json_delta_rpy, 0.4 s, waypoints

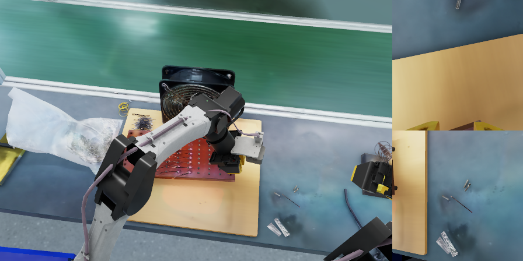R 279 -385 226, 47 46 -76, 0 -86 -52, 94. L 354 -98 98, -12 -50 -86, -98 19 2, 18. Camera -116 -44 968, 54 7 -84, 13 -99 0

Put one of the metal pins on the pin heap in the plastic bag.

{"right": {"position": {"x": 0.1, "y": 0.0, "z": 0.0}, "rotation": {"roll": -0.1, "pitch": -0.1, "yaw": 0.0}}, "left": {"position": {"x": -17.4, "y": -105.9, "z": -52.7}, "rotation": {"roll": -4.7, "pitch": -1.7, "yaw": -12.6}, "grip": 0.17}}
